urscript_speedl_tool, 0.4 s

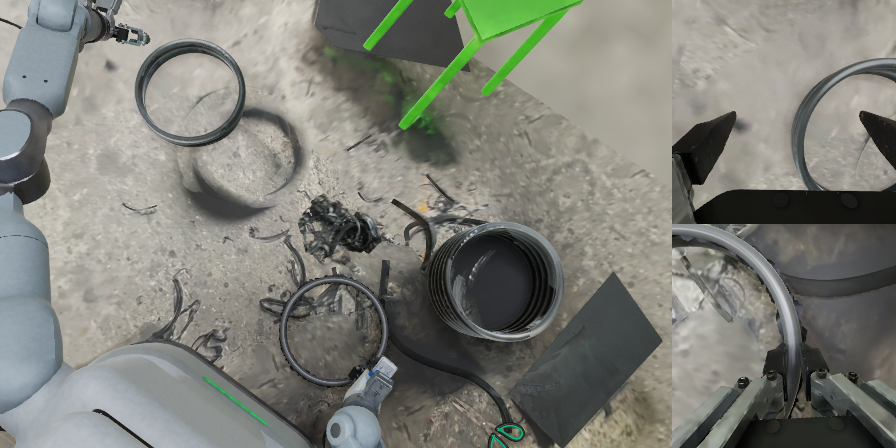R 87 1523 -101, 19 91 37, 82 6 -58, 12. L -476 1408 641, 13 94 31, 96 -5 -26, 101. Camera 1563, 0 99 14, 100 0 0

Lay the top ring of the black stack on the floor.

speedl(in_tool([-0.017, 0.003, 0.043, -0.02, -0.01, -0.02]), a=5) # right
rq_move(255) # right
speedl(in_tool([0.000, 0.002, 0.000, -0.01, 0.00, -0.01]), a=5) # left
rq_move(0) # left
